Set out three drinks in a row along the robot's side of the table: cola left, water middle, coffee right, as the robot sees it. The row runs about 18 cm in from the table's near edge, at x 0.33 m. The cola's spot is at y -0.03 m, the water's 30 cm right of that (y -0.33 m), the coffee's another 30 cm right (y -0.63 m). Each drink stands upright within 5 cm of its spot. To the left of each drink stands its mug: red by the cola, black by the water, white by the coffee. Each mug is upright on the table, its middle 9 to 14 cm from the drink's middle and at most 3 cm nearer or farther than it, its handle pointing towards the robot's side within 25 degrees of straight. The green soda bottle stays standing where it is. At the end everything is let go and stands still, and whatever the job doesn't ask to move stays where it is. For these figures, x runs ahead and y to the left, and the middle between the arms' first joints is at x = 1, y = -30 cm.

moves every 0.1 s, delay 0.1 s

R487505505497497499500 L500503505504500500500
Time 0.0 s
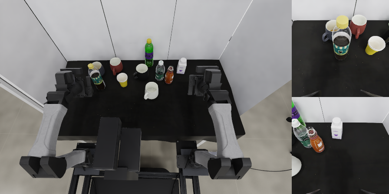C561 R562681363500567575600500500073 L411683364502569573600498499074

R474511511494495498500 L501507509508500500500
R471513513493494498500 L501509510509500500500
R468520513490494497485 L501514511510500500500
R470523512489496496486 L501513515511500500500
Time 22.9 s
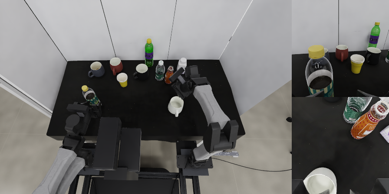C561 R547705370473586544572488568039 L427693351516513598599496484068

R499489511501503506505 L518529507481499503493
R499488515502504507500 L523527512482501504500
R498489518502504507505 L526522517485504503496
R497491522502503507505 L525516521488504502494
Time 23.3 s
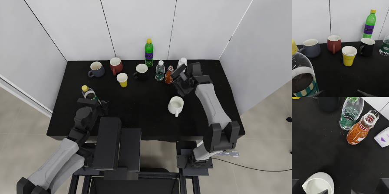C561 R546700373471582548574488566044 L433698356518526595598496482058

R496493525503503508500 L526509526490505502500
R497500519501502506500 L519509516492504501500
R498503518500503506509 L521511516491506502494
R497503519500503507509 L524513517490507502500
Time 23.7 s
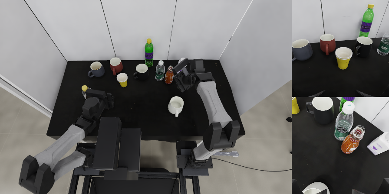C561 R546695379467577554576488564050 L440698365521530593598495480054

R496501525501503508506 L530516524488509503500
R498503520500502507500 L522516514489508503500
R497502521501502507500 L522517512489508503495
R497502522501502507500 L524518513488509504495
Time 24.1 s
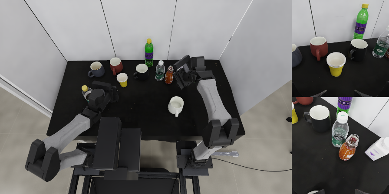C561 R545692384463573558578491561058 L448698375527532591596494473048

R496501526502503508500 L530519521486510505500
R498503522501502507500 L522521511487508505500
R498504522501503507500 L521524508486508506500
R498503523501503508500 L522528507484509507500
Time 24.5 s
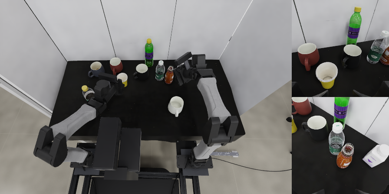C561 R544690390460568562580493559058 L457696384534533588594492467046

R497502527502503508500 L528530514483510508500
R498504522501502507500 L519532505484509508500
R498505520500502506500 L519533503483509509500
R498505519500502506500 L520534505482509510500
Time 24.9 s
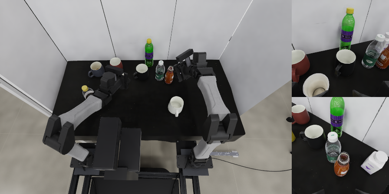C561 R543688395458562566582495557058 L465695393540536584591492461046

R498505522501502507500 L527532513482510510500
R499507518500502505500 L518534502483509509500
R500509513498501504500 L516536500482509510500
R501510508497501502500 L516538501481509510500
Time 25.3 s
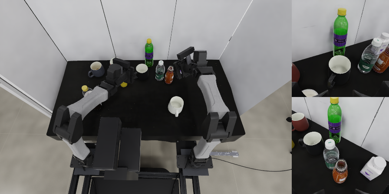C561 R542687399456558568583497556058 L473695401545539581589492455046

R501511507497500502500 L520535507482509510500
R501512505496500501500 L516536502482508510500
R501512505496500501500 L512538495482508510500
R501512504496501501500 L508538492482507510500
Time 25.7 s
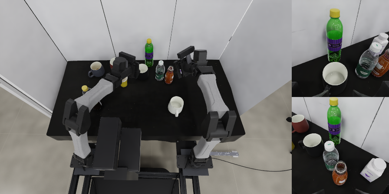C561 R542687400455558568583498556058 L481695409549542576586492450046

R501509501497501501500 L506538491483506510500
R501504499 L504538489484505510500
R500501498 L503538487484505509500
R500501498 L502537486484505509500
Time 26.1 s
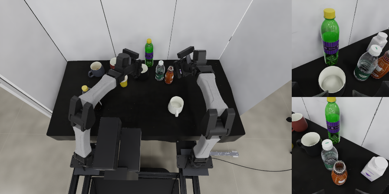C561 R542689401455559567583500556058 L484696413551545573584492446046

R500501498 L501536487485504509500
R500501498 L501535488485504509500
L501535488485504509500
L499535486485504508500
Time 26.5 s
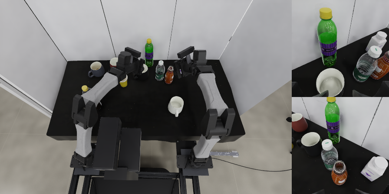C561 R542689401455559567583500556058 L487696415552547572583492445046

L496536483485503508500
L494536481485502508500
L494535482486502508500
L494534482487502508500
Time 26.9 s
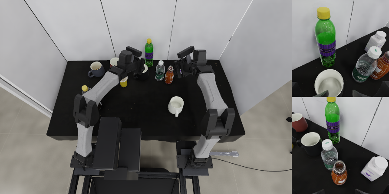C561 R542689401455559567583500556058 L487696416553548570582492444046

L495533483487502508500
L495532484488502507500
L495527485489501506500
L494519487491501505500
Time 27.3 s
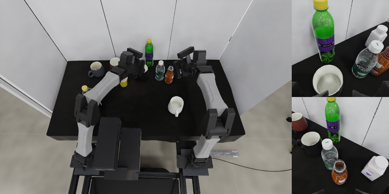C561 R542690401455559567583500556058 L487701414552553567582492443046

L495512489494500503500
L496506493496500502500
L497503496
L498501498
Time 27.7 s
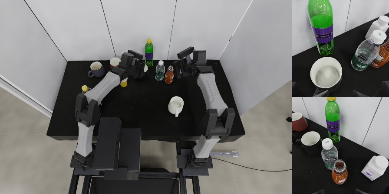C561 R542690401455560567583500556058 L486705411551559563582491443046

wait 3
L500498501
L500498501
L500498501
hold
hold
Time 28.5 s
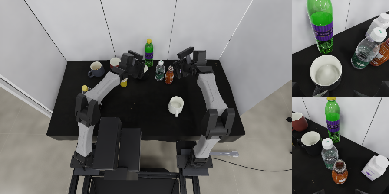C561 R542690401455559567583500556058 L486705411550560563582490443046

hold
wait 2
R495506508 L510495511502500498500
R490513515 L520491521504500497500
R484520525 L527492531506500496500
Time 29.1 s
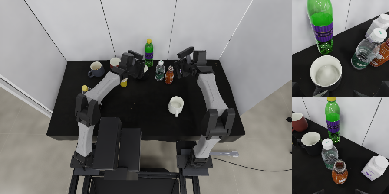C561 R542690400455559567583500556058 L487704412551558563582491443046

R479529535 L530501532504500496500
R479530538 L522521522
R482525537 L514536514497499501500
R488514533503502499500 L506545506493498504500
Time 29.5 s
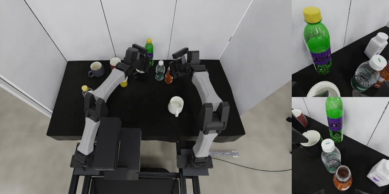C561 R536698406454562564582502557058 L496701423554550567580491441046

R491507531505502499500 L505543505493498504500
R492504527505502500500 L505533505494498504500
R492507523504501500500 L503526502495499504500
R493508520 L501519501496498503500
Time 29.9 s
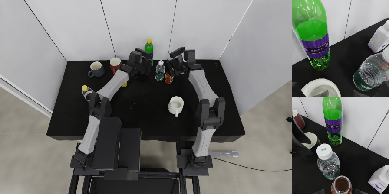C561 R534700411454561565583502556058 L497713425553555564581490442046

R493509519 L500516500496498503500
R494507516 L499514500497498503500
R495505515 L499513500497498503500
R496504514 L498513498497498503500
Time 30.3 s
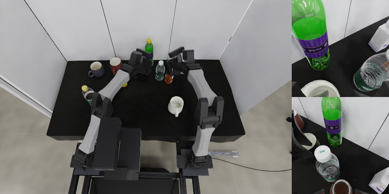C561 R533702412454560565582502557058 L498714425553556563581490442046

R496504514 L498512499498498502500
R496504514 L499512499498498502500
R496505513 L499512499498498502500
R497505510501501499460 L499511499498499502460
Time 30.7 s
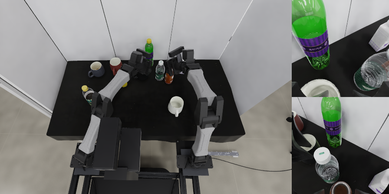C561 R533702414454560566583501556058 L498715425552557564581491442046

R498504506501501499460 L499511499498499502460
R500500503501501500460 L499509499498499501468
R501499502501500500466 L499504499498500500490
R501499502501500500466 L500505498498501500494
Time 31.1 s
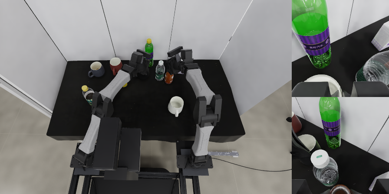C561 R532703415455560566583501556035 L497716425550558564582492444006

R501499502501500500466 L500504498498501500494
R501499502 L500505498498501500494
R501491501 L500495498499501500494
R502482499 L500485498500501499494
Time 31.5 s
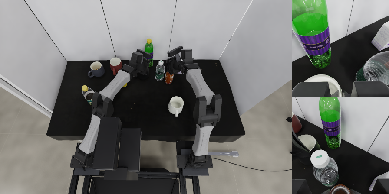C561 R532703415455560566583501556035 L497716425550558564582492444006

R503479497 L498484494500499499494
R503477495501501500490 L497483491500497499494
R503478494 L496482490501496499494
R503479493501502500490 L495481488501495499494
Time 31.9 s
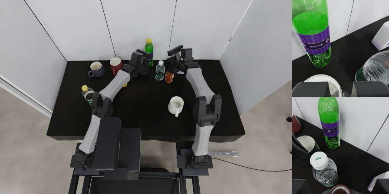C561 R532702416456561566584501555035 L497716424550559564583490445006

R503476493 L496480488501495499494
R502472493503502501490 L496478488502494499494
R503470494504502501490 L496477490502494499494
R502469495505501502490 L496477492502496499494
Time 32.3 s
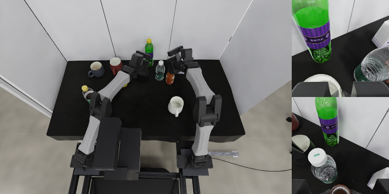C561 R533703415458563565585501553035 L496716421547560565585490448006

R501469495505501502490 L497478496503497499494
R501469494505501502490 L498478497503498498494
R500469494505501502490 L498478497503498498494
R501469494505500501490 L497477497503498498494
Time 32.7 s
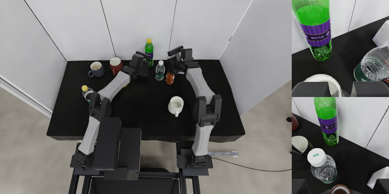C561 R533703415459563566585501553035 L496716421546560566586490449006

R500471495505500501490 L498478497503499499494
R500477496504500501490 L498478498503499499494
R499487499 L499478501504499498494
R499497500 L500479502504500498494
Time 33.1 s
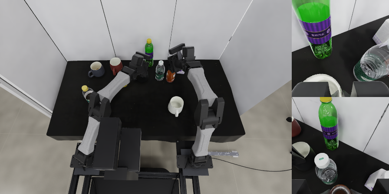C561 R534695413458560569585500552035 L496716419545562565586490450006

R499504501 L501479504505500498494
R500505501 L502480506506500497494
R500504502 L503480507506500497494
R499504502 L503482507506500497494
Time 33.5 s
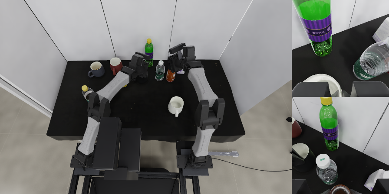C561 R534694413458560569585500552035 L495715418544563564586490451006

R499504502 L503485508506500498494
R499506502 L503490507505500498494
R500506502 L503494506503500499494
R499506501 L502496504
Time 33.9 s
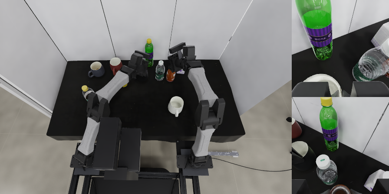C561 R534694413458559569585499552035 L495712419545559567587490451006

R499506501 L501497503
R499505501 L501499502
R500504501 L501501501
L500505500
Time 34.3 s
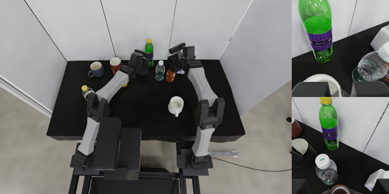C561 R534695413458560568585500552035 L496710420545558568586490451006

L500506500
L500507500
L500507499
L499508499
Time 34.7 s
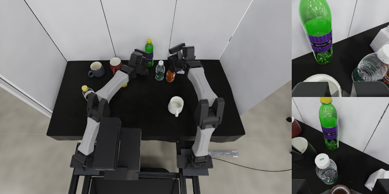C561 R533695413458560568585500552035 L496709420546557568586490450006

L499510498
L499510499
R508496490501503500490 L496507489498495501494
R515493479501507500490 L493505480498489501494
R524491467500511500490 L490502470498484500494
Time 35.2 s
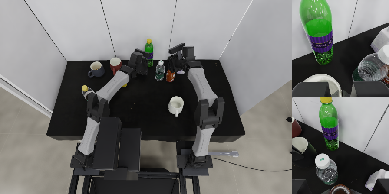C561 R534697412458560568585501552035 L495712419542559569588492453006

R531481460501515500490 L490486466500481498494
R532472467505516499490 L493469474504482495495
R532471469506517499490 L490470476505480495495
R532477469505517499490 L487472478505478495495
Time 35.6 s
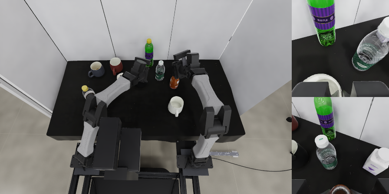C561 R541695400466562571591502542035 L494713407531563571594493466006

R530486469503516499490 L484478478504479495495
R532493465502517499490 L482482478503478496495
R532496464502518499490 L481484476503477496495
R530497465502517499490 L481486477502479497495
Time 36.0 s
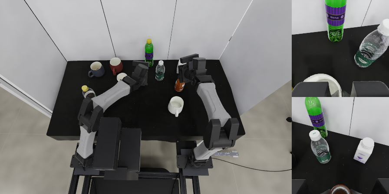C561 R549693390476561576596501530035 L491710399518561577598493483006

R530496465502517499490 L478489473501478497495
R530497465503517499490 L475493468500478498495
R528499466502516499490 L473497468498478499495
R529501464502516499490 L470500463497478500495
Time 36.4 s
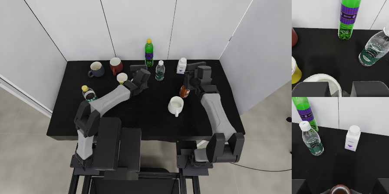C561 R556693379486560578599501517035 L488708391506560580600491500006

R529503463501516499490 L468502460497477500495
R528505464501515499490 L467503459497478500495
R526506466501515499490 L466504458497478501495
R522506470500513499490 L467504462498479501495
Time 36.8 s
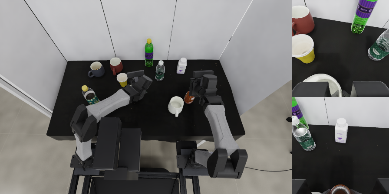C561 R563694369495559581600501505035 L483709380494562578598489517006

R519507474499512499490 L468505465498480501495
R515506481499510499490 L471505473498484502495
R513511483498509499490 L473506478498485502495
R511516484498508499490 L475507480499486502495
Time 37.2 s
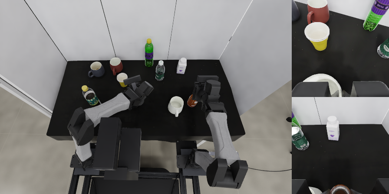C561 R566695365501558581600501498035 L480710373485564576595488529006

R511517485498508499490 L475508481499486503495
R510512489499507498490 L478506483499489504495
R509506494501505498490 L480507487499492504495
R508503497502505498490 L482508491499494504495
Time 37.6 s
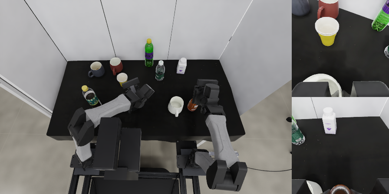C561 R567700361503561579600501495035 L478712370479565573592487537006

R508505497502504498490 L483511493499496504495
R507507497502504498490 L483512493499496504495
R507508496502504498490 L484513494500497504495
R507506496501504498490 L487509496500497503495
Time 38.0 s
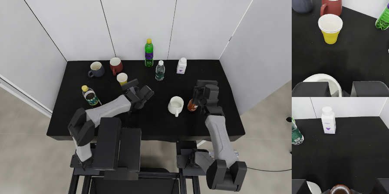C561 R568702361504561579600501494035 L477714368477565572591489539006

R507502497502504499490 L488506497501497503495
R507499497502504498490 L489502498501497502495
R507499497502504499490 L489503497501497503495
R506500496501504499490 L488503497501497503495
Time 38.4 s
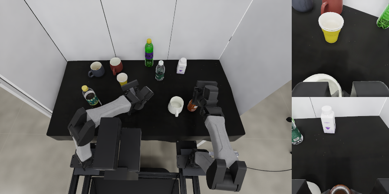C561 R568703362504560580600501494035 L477715368477565572591488539006

R506500496501504499490 L488503497501497503495
R505500496501503499490 L489502497500497503495
R504500497 L492500497
R503501499 L495499497
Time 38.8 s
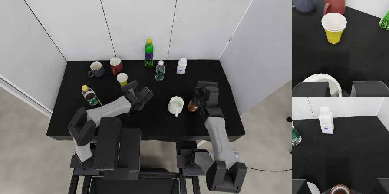C561 R569702360506559580600501492035 L475716368475564573591490541006

L496500497
L496500497
L497500498
L499499499
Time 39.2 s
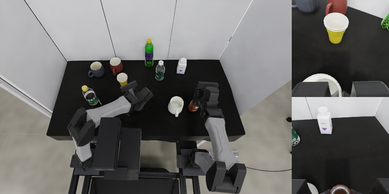C561 R570702361507559581600500491035 L474716368474564572590490542006

hold
hold
L501498501
L502498501
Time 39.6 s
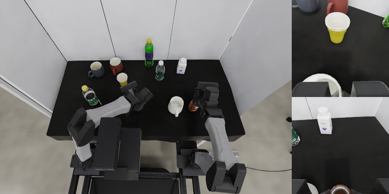C561 R570702361507559581600500491035 L474716367473565571591492542006

L502499501
L502499501
L501499501
L501498501
R500500500499500500524 L502498501501500499535
R500499500499500500524 L502497501501500499535
R500489500499500500523 L502489501501500499530
R499481498498500500505 L502484500499501499509
R499469496 L501483501498502500500
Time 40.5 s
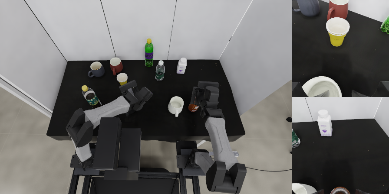C561 R570699362507556583600500491058 L474711368473562574590488542041

R499464493495500500500 L497484502497504501500
R498479489493500500500 L496494500495504502500
R494494492491497500500 L490500511495507503500
R489507495490495501500 L484504523495510504500
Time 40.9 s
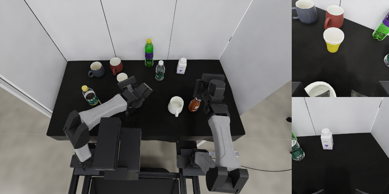C561 R570684365508549587600500491058 L473703370476560576591486540041

R482512506491493500500 L482506533495513503500
R475511516494490500500 L484507538496515501500
R471510522496489500500 L490510535495517500500
R471509527499489500505 L494513533495518500500
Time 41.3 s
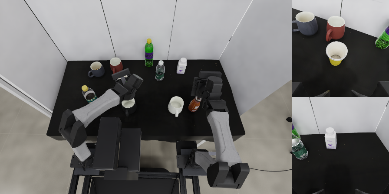C561 R566686368503553585600500496058 L465700381478559578593488536041

R469505531501489499500 L496514533495519500500
R468504533503488499500 L496515534496519500500
R467505534504488499500 L496516537496519500500
R467508534504488500500 L496517539496519500500
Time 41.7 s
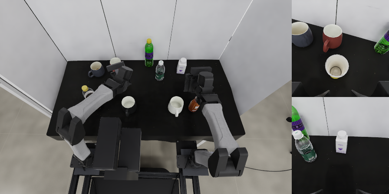C561 R557688378495551586600500505062 L458698391486559580596488526041

R466509533504488500500 L498519541496519500500
R464513531504487500506 L499523541496520500505
R464516529505486500506 L498526541496521500505
R464518527505486500505 L498528540496521499500
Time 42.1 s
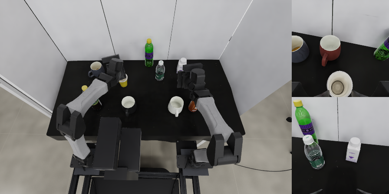C561 R548692388486546588599501515066 L452697404494558582598488515044

R463523525505486500506 L498528540497521498500
R464528521504486500506 L499527539497520498500
R466531516503487500505 L501526535497520498500
R473530510501489500500 L504526528496517498500
